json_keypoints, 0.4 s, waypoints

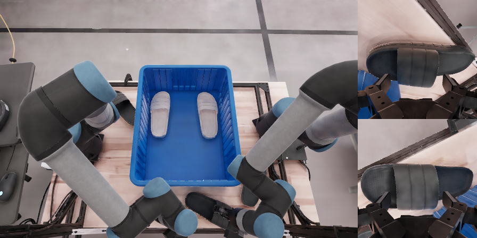R -374 -137 80, 16 25 -95, 50 82 30, 85. L -311 165 75, 25 47 -85, -58 77 26, 85. Camera -362 52 1049, 41 -5 -91, -11 -99 0
{"right": {"points": [-393.1, -167.2, 194.2, -399.7, -179.9, 64.1, -347.8, -94.3, 95.3]}, "left": {"points": [-340.5, 108.3, 176.2, -341.5, 205.6, 88.5, -280.4, 124.9, 61.1]}}

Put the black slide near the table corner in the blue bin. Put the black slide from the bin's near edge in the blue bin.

{"right": {"points": [-389.4, -160.7, 174.3, -396.2, -173.5, 44.1, -343.9, -88.0, 75.3]}, "left": {"points": [-334.7, 118.7, 157.3, -335.9, 216.3, 70.0, -274.5, 135.8, 42.3]}}
